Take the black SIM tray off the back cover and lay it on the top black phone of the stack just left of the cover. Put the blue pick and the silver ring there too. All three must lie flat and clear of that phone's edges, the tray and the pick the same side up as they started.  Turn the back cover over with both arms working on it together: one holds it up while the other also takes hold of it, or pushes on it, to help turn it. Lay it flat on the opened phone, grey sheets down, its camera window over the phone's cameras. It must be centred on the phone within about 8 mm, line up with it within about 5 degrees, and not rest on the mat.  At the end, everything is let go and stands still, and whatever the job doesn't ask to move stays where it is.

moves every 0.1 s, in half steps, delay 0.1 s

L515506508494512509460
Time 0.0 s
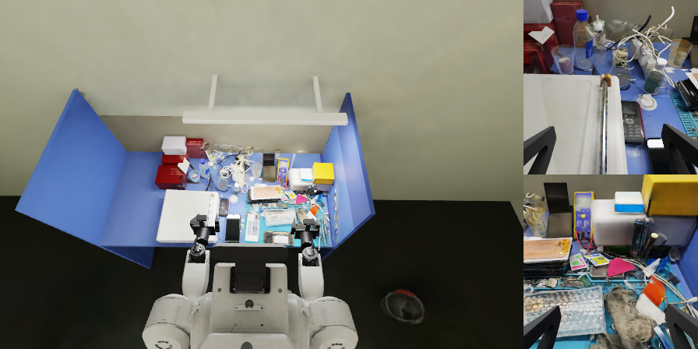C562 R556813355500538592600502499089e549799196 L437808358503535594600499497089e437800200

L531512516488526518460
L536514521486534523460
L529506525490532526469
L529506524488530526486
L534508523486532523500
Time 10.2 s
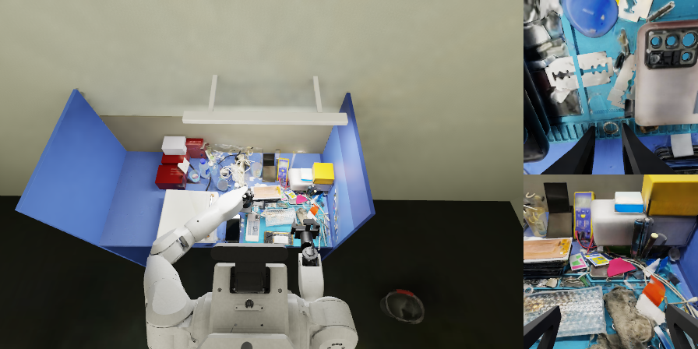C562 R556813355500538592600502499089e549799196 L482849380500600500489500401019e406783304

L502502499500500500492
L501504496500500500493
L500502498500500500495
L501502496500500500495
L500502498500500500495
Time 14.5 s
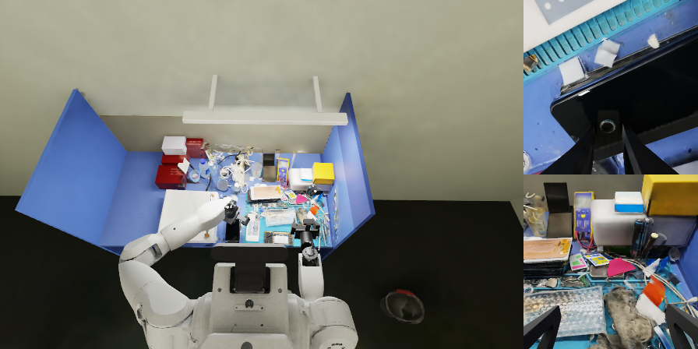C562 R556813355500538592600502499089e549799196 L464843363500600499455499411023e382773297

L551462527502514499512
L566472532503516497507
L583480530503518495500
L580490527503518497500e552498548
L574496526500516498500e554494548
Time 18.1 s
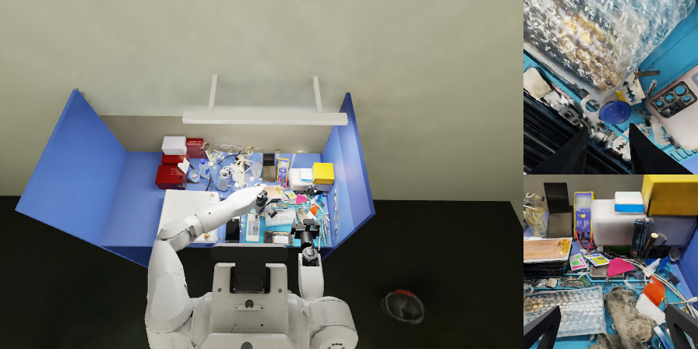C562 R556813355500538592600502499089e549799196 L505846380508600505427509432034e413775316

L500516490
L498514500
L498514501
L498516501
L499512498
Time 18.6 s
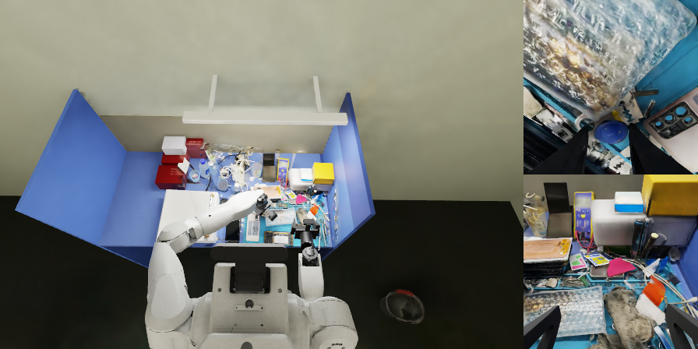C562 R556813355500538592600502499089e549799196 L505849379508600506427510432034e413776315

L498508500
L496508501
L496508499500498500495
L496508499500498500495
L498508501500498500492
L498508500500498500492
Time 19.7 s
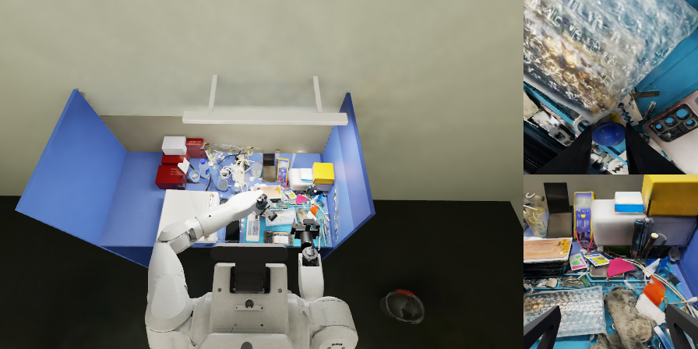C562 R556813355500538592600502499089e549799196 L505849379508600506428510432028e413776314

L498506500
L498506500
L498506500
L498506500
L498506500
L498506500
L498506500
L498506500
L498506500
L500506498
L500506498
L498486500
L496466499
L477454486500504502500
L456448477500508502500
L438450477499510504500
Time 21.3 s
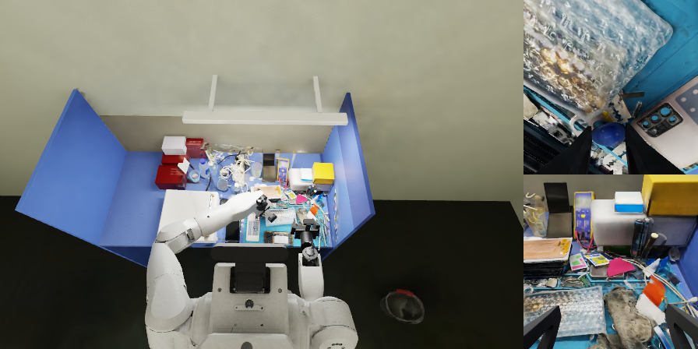C562 R556813355500538592600502499089e549799196 L502845375508600505425509434028e409775313

L449464488499506504500
L452472484500506502500
L444476474500508502500
L441474463497512503500
L446482475499508504500
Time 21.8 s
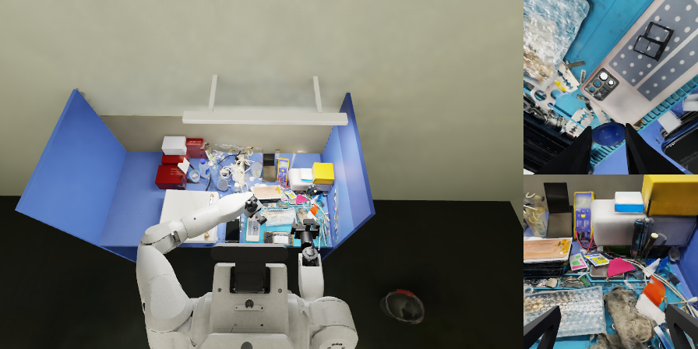C562 R556813355500538592600502499089e549799196 L489839369506600504420507440028e395771310

L444490476499506504500
L442490469499510504500
L435492462497512503500
L447494473497508503500
L450500478499506504500
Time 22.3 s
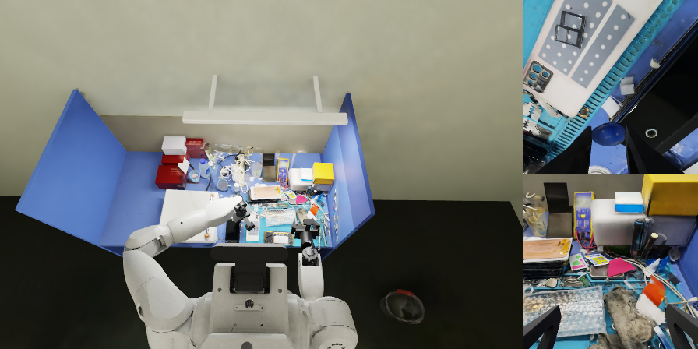C562 R556813355500538592600502499089e549799196 L474839363502600501416503445028e384767304

L454502477499508504500
L459504472498508501500
L464504477500506502500
L469500484500504502500
L476498488
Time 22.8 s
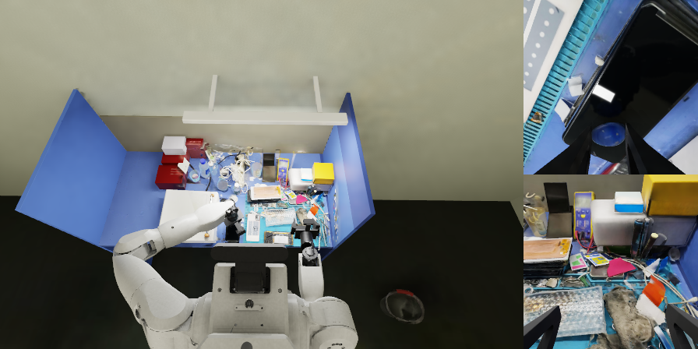C562 R556813355500538592600502499089e549799196 L465841357500600500414500449028e376765300

L491500494
L499506496
L503508497
L503508497
L502508499
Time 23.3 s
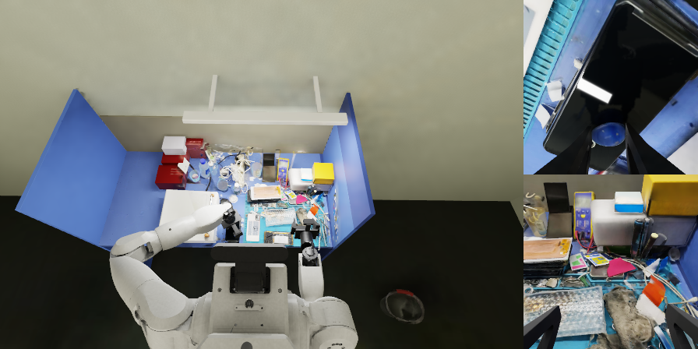C562 R556813355500538592600502499089e549799196 L463844356501600500414500449028e375765298

L502508500
hold
L504496501
L504496501
L504496501
L504496501
L504496501
L502496500
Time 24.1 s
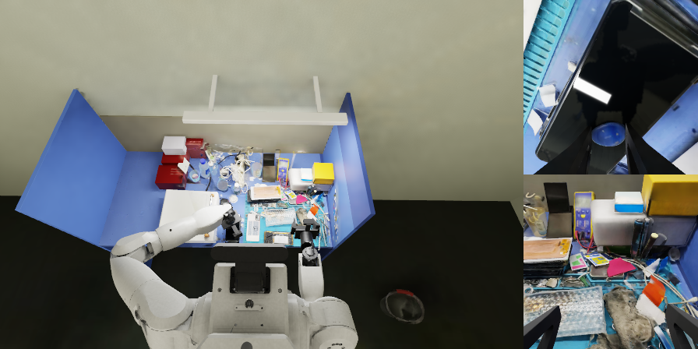C562 R556813355500538592600502499089e549799196 L463845356500600500414500449028e375765297

hold
hold
L498498500500502500514
L500498500500502500511
L500478500500500500507
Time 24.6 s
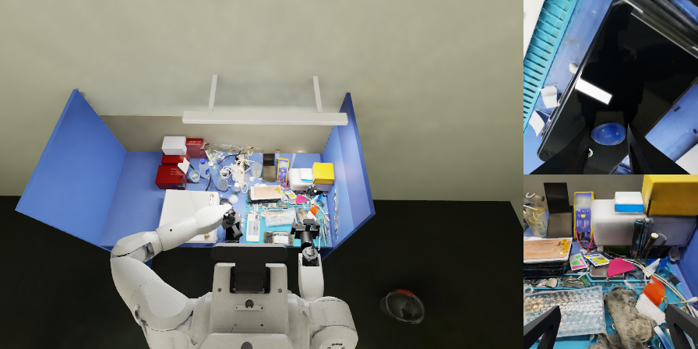C562 R556813355500538592600502499089e549799196 L463845355501600500413500450035e375765298

L500460500
L527456500501506502500
L551460508501510504500
L570464507501514504500
L561476502502510499500
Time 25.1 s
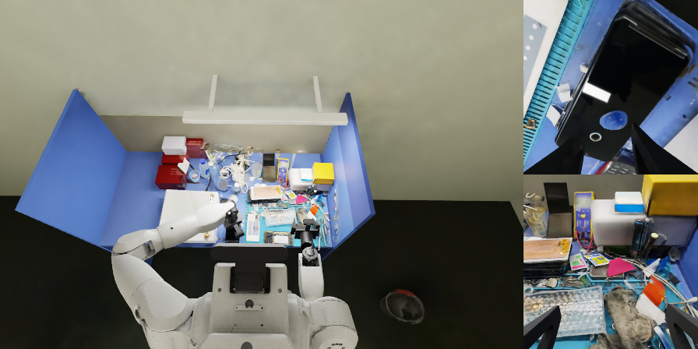C562 R556813355500538592600502499089e549799196 L470837355497600499411497455038e378765302

L556490499500510500500
L558498500499512504500
L569500502501514506500
L564494501501510502500
L559500502500510500500e544496537
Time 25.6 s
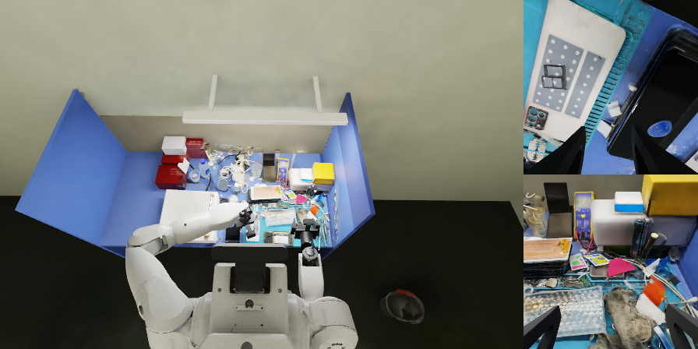C562 R556813355500538592600502499089e549799196 L486836354496600499407495464038e389767309

L551512502500510502500e543492537
L543516508501508504500
L543508510501508502500
L541506502500508502500
L521512499
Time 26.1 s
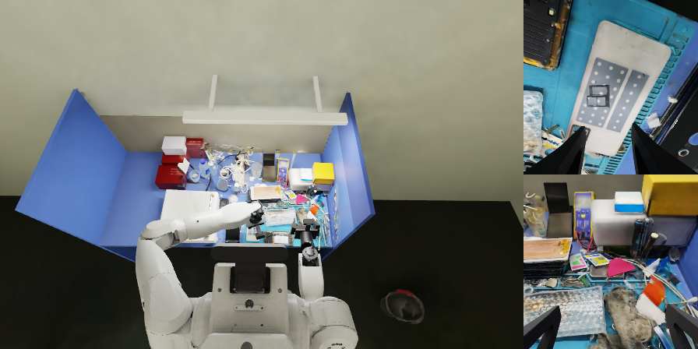C562 R556813355500538592600502499089e549799196 L495839354493600499405493470038e398768315

L504518499e505488514
L498518500e499486512
L493514504
L498508508
L499512504
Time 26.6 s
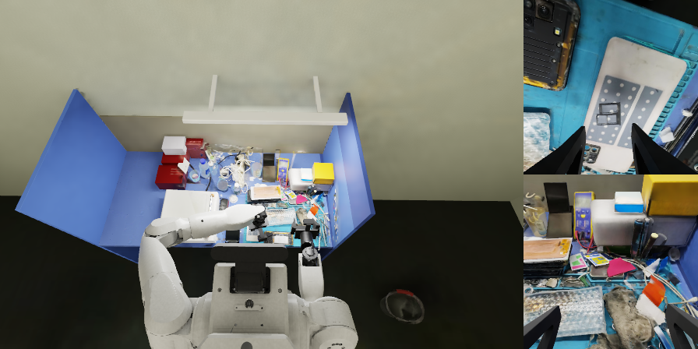C562 R556813355500538592600502499089e549799196 L496843353492600499404492473038e401767317

L500512500
L498508501
L498504500
L498504500
hold
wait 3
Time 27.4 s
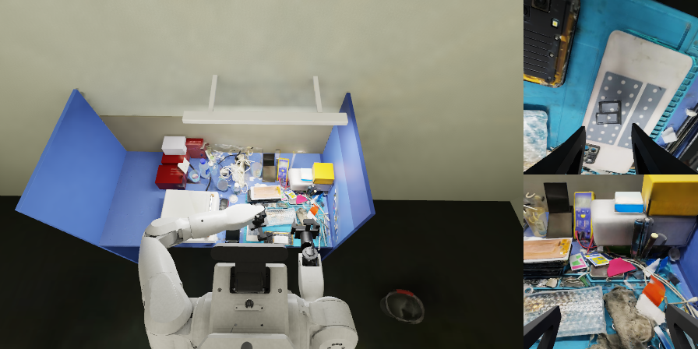C562 R556813355500538592600502499089e549799196 L496844354492600499404492472038e401768317

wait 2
L498508500500500500495
L496516499500500500495
L497516497
L499514496
L500512498
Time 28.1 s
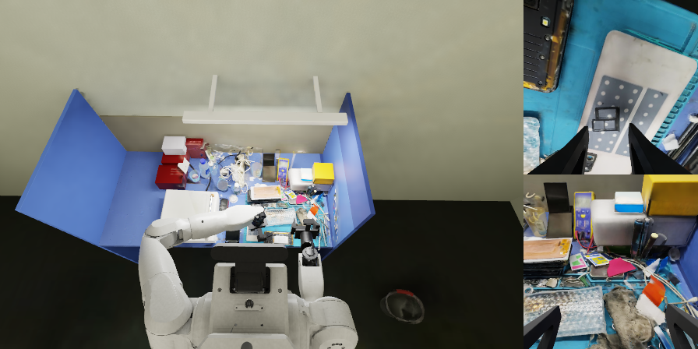C562 R556813355500538592600502499089e549799196 L495847354492600499405492471033e401768316

L500514498
L500514498
L503510497
L502508499
L502508499500500500495
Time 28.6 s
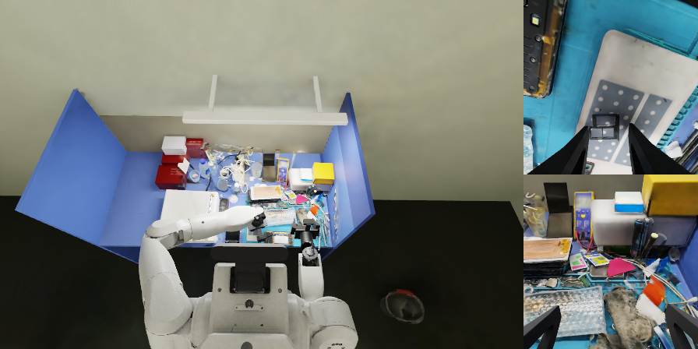C562 R556813355500538592600502499089e549799196 L495849354492600500405492471033e401769316

L500506498500500500495
L501506496500500500492
L497508495500500500492
L497506495498500500492
L499506496498500500492
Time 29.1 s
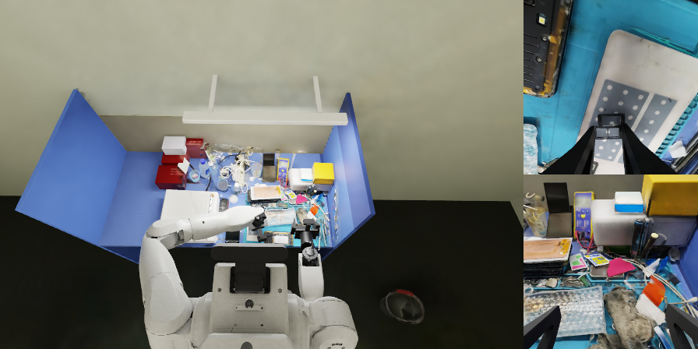C562 R556813355500538592600502499089e549799196 L496849354493600500405493471022e401769316

L499506496500500500495
L499506498500500500495
L499504496498500500506
L499504496
L499506496
L499504498
L501504496
L499504496
L499504496
L499504498
L501504496
L501504496
L499504496
L499504498
L499504498
L499484498
L499464498
L464444489500506498500
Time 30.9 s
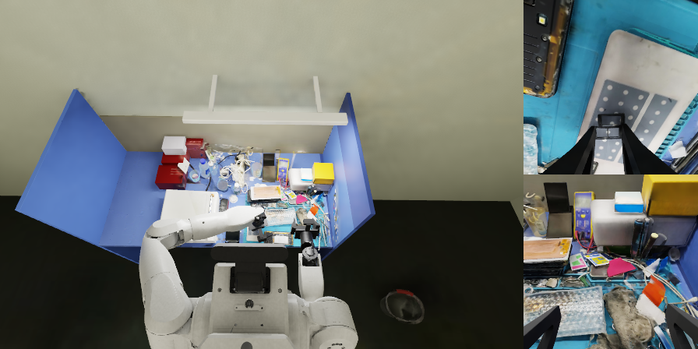C562 R556813355500538592600502499089e549799196 L496849353492600500404493471022e400768315

L427426487502512492500
L405444494501512494500
L401464501503508497500
L413478495501508496500
L448480496501508496500
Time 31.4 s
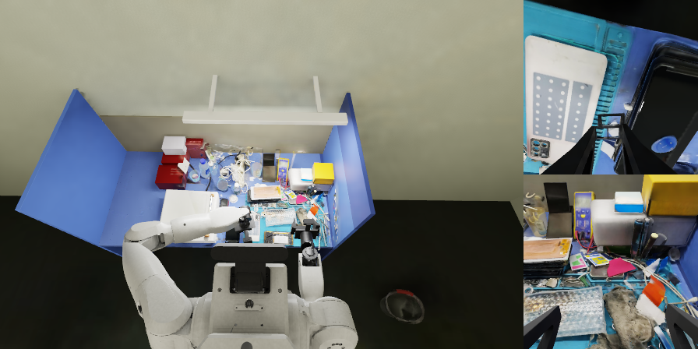C562 R556813355500538592600502499089e549799196 L478840349496600499402496479022e384762310

L456492496501506496500
L461500493501508494500
L455502491501508496500
L452502495e465494467
L464500497502504499500e474498471
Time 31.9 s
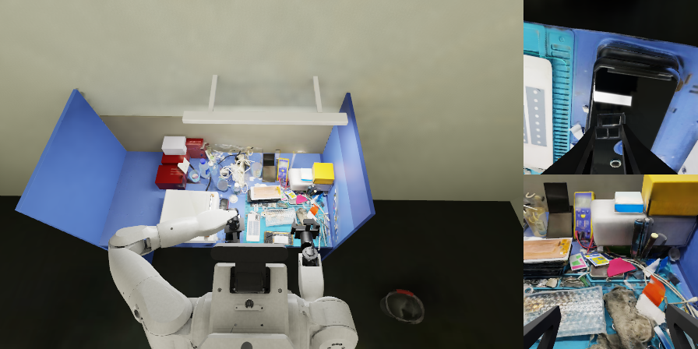C562 R556813355500538592600502499089e549799196 L466841346499600499401499485022e373757303

L478498497
L493500496
L501502502
L505504503
L506506501
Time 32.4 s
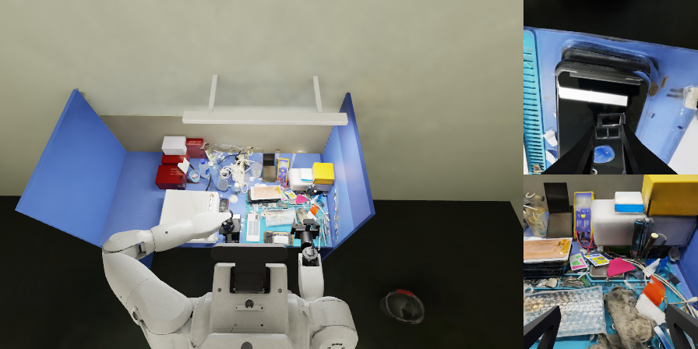C562 R556813355500538592600502499089e549799196 L462843345500600500401500486022e370757299

L504508501
L505506503
L505500503
L505496505
L503496503
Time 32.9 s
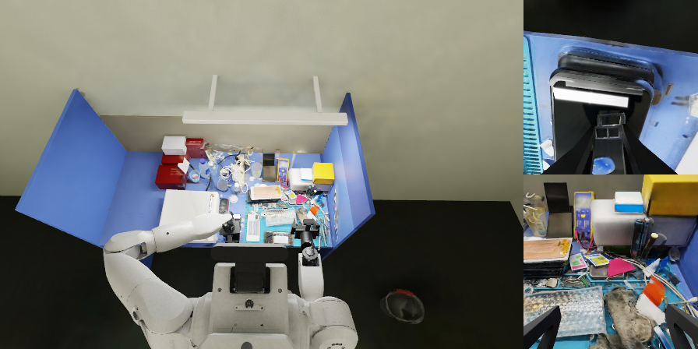C562 R556813355500538592600502499089e549799196 L463845345500600500401500486022e370758299

L503496503
L503496503
L505496503
L503496503
L503496503
L501498502
L501498502
L501498502
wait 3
L500498502500500500515
L500496502500500500514
L498478500500500502510
L498460500
L529454507500504500540
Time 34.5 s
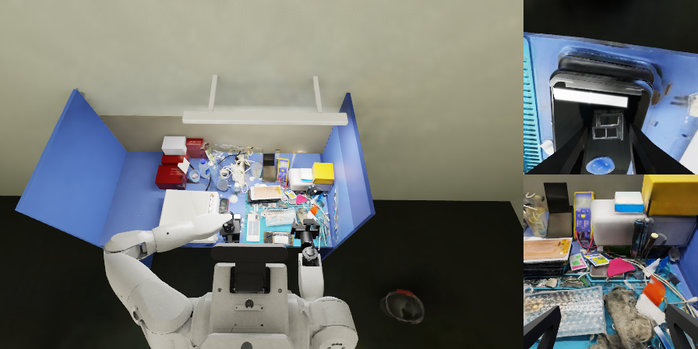C562 R556813355500538592600502499089e549799196 L463844344499600499401499487036e372758300

L553454519502508500540
L562464523501510502535
L582476518500512500516
L580488519500512502506
L575494520500510502500e567526539
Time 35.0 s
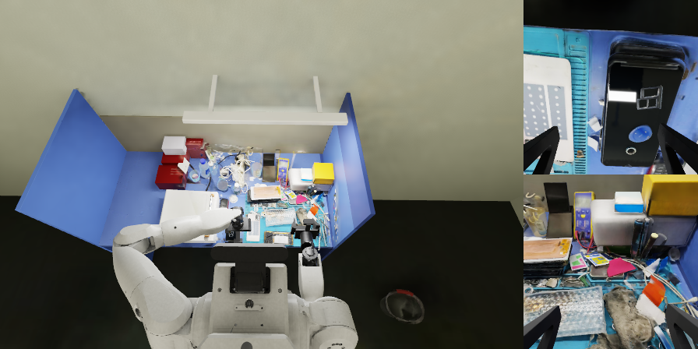C562 R556813355500538592600502499089e549799196 L477836348497600500400497494084e380760308

L572504517500510502500e564526532
L565512514500510502500
L551518508500508502500
L540514505500506502500
L529508507
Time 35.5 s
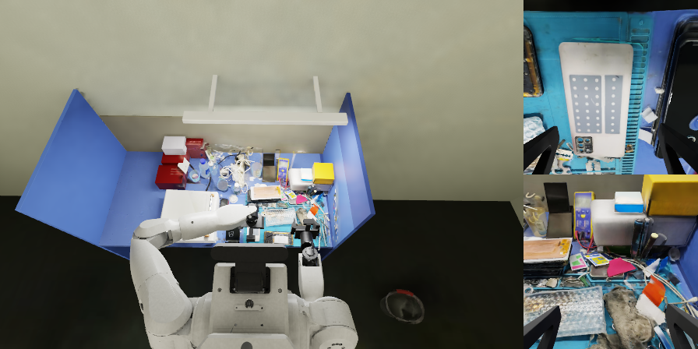C562 R556813355500538592600502499089e549799196 L492838352496600500400496501084e393764315

L514514503
L500518498
L495518497
L496518493
L498518493
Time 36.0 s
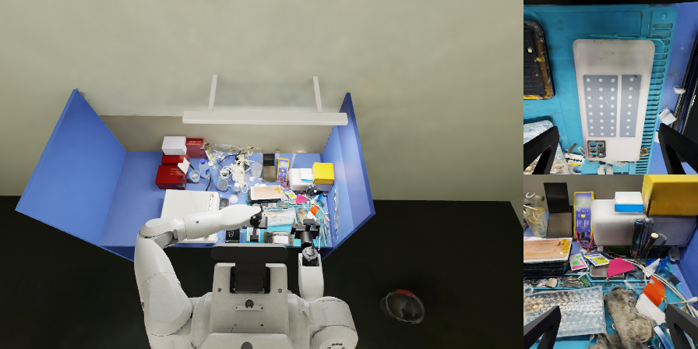C562 R556813355500538592600502499089e549799196 L494841352496600500400496502084e396766316

L497518495
L497516497
L497510497
L499504498
hold
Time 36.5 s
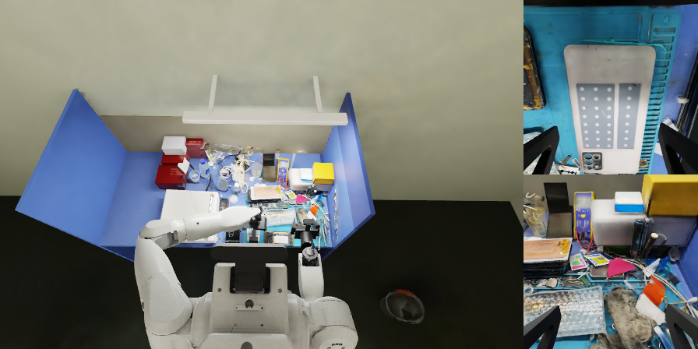C562 R556813355500538592600502499089e549799196 L493844352495600500400495502084e396767315

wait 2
L497510495
L496518493
L496516493
L497514495
L500512500
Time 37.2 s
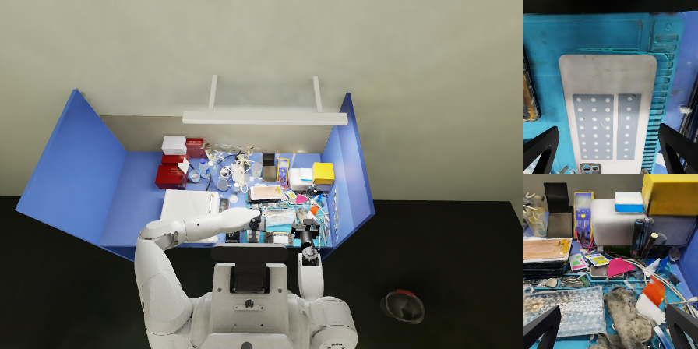C562 R556813355500538592600502499089e549799196 L493846350495600500400495502084e396768314

L500514502
L500516498
L503512497e505516489
L503508497e505516489
L503508495
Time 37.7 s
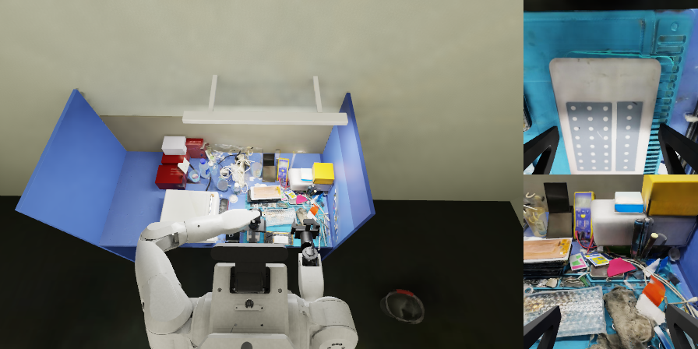C562 R556813355500538592600502499089e549799196 L492849351495600500400495502084e397769313

L500504498500502500480
L500504498500502500480
L499504498500500502490
L499502498500500502493
L499504498500500502493
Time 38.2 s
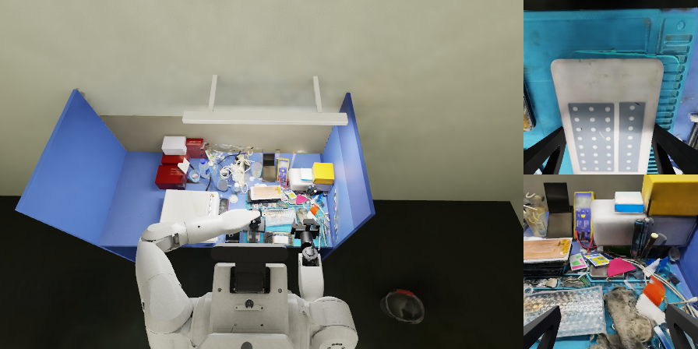C562 R556813355500538592600502499089e549799196 L493849351495600500400495502071e397770312

L499502498500500500494
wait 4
R484496498503490505500 L500478500500500500506
R469490499508480510500 L499454498
R464488495510476511500 L501438502507510487500
R467492492508476510500 L500434510516518475500
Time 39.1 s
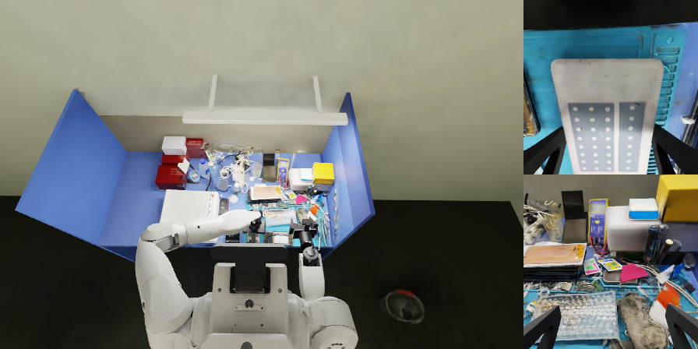C562 R550810356488533594599507510089e552799196 L494846347498600500400498506071e394769311

R464494489508476510500 L487434520521520474500
R465496490508476510500 L480438516520520476500
R466498488507476512500 L487442509519522474500
R466498488507476512500 L492442508519522474500
R465496490508478510500 L489444512521520474500
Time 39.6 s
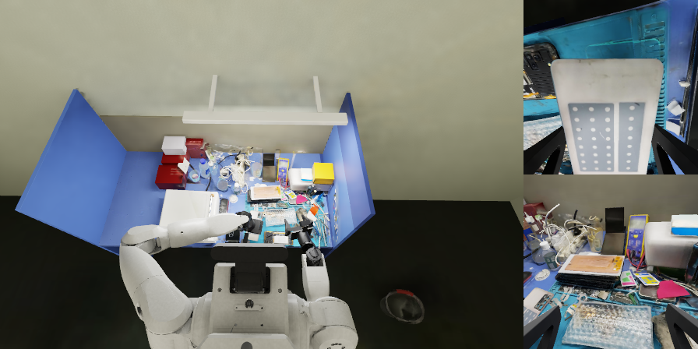C562 R541807354465522591593516532089e560799196 L493833349524596514406519527071e379762305

R467496492506478510500 L489446512521520474500
R463494493508476510500e536500511 L488448507519522474500
R464490495510474511500 L488450507519522474500
R465488500510474511500 L488452507519520474500
R466480504512476511500 L487454509520520476500
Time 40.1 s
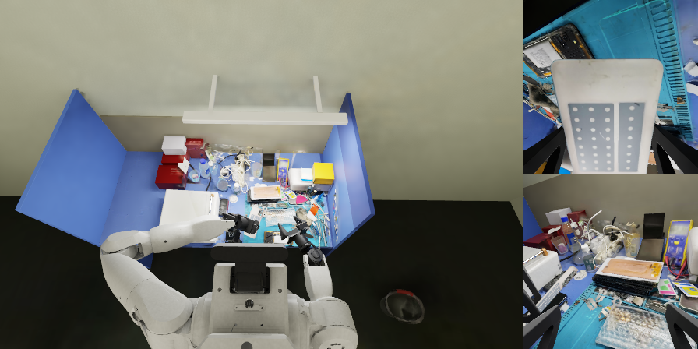C562 R532806351446513583584522550089e566798197 L493823350548585521418534547071e368756298

R462480505512478511500 L489458510520520476500
R462482503510476511500 L492460508519520474500e466482463
R464482504510476511500 L492460506519520474500e469484466
R468480507512476511500 L491466504519520474500
R466480506512476511500 L490470506519520474500
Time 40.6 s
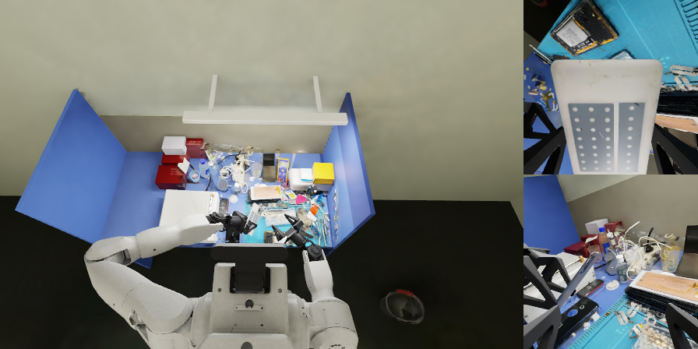C562 R522802350428499569567525570089e571800204 L492813349573565521442542570071e359751290

R464482506512476511500 L491470510519518474500
R466480506512478511500 L491474510518518476500
R466480506511478513500 L494474509518520476500
R464480506511476513500 L494474509519520474500
R465482508512476511500 L493476511519520474500
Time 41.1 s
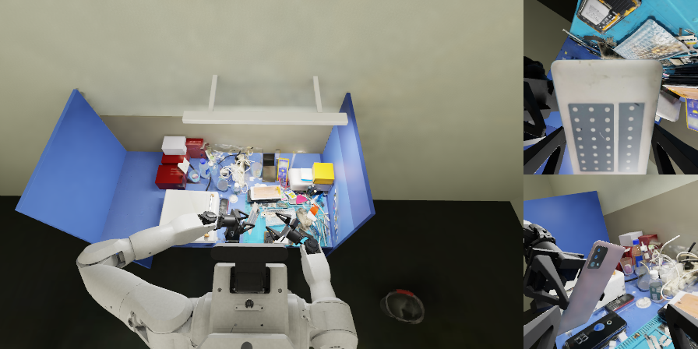C562 R513799349417486554549526583089e573803212 L492807349588545514465541584071e356748287

R467480510512476511500 L494480509519520474500
R467478510512478511500 L496482509521520474500
R465478510512478511500 L498484508521520474500
R465478508512476511500 L502484507519520474500
R467480510512478511500 L507484506517520473500
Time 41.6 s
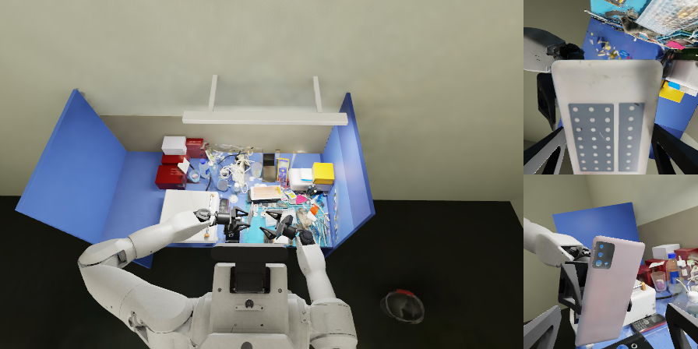C562 R504796348409474533527522594089e573805223 L489804349597522502491532594071e357750287

R472480514510482511500 L504486507516518477500
R479484511508486508500 L504486509512512482500
R481486510505494505500 L504486509512510486500
R483486510 L504488507509508490500
R484488508 L504490509508506492500
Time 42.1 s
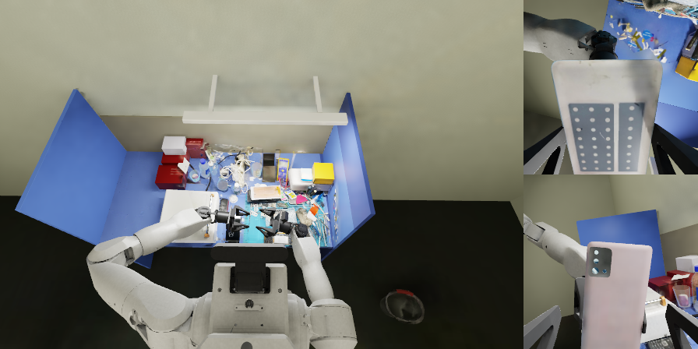C562 R498794349408466520515518597089e572807232 L489803349599507490509522597071e361754289

R484488508 L504486507509506490500
R485486511 L502488509509506490500
R483486510 L502490507507506489500
R486490507 L504488507506504493500e507492520
R493492504 L504490507e504488517
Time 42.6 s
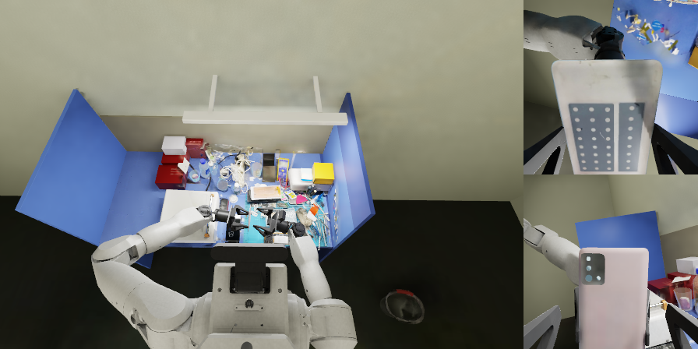C562 R494793350408466520515519597089e570807233 L490804348599500484515517597071e363756291

R497492505 L502486511
R499494506 L502476517
R499494506 L503480515
R499492506 L502486511
R499494504 L502490507
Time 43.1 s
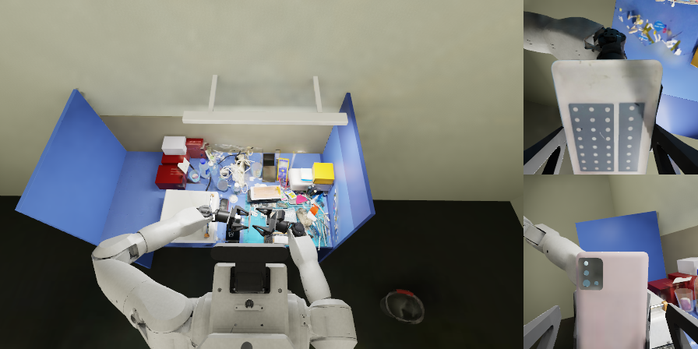C562 R494792350408466520515519597089e569807233 L490803348599501484516516597071e363755292

R500496502 L501494502
L502496500
hold
R491498502
R483498502
R479496501
